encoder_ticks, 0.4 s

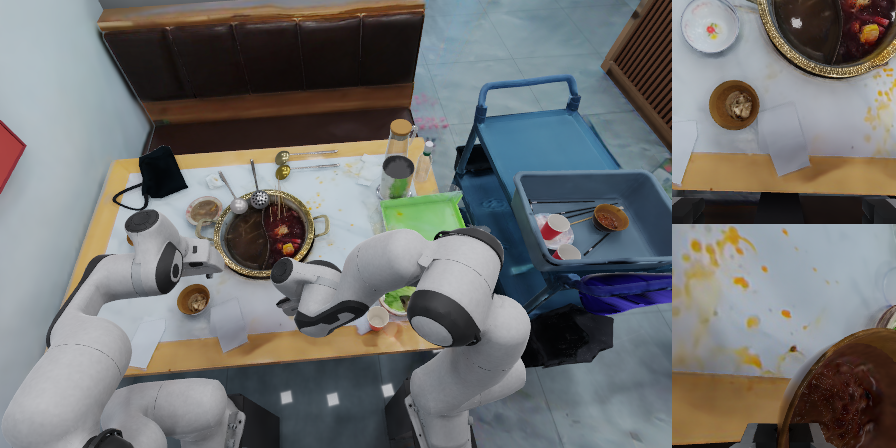R joints 10 10 41 -142 -25 132 108, 279 -16 182, 1 -31 -95, 14 -94 31, 5. L joints 0 -38 0 -159 -1 121 44, 327 329 356, 0 -2 -100, 2 -100 2, 78. Camera -124 -48 1258, 54 -3 -84, -8 -100 -2
2161,2160,2518,432,1766,3554,3273,5,2047,1611,2050,233,2038,3424,2551,78

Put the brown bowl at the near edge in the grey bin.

2104,1838,2404,229,1925,3596,2960,0,2047,1611,2050,233,2038,3424,2551,78
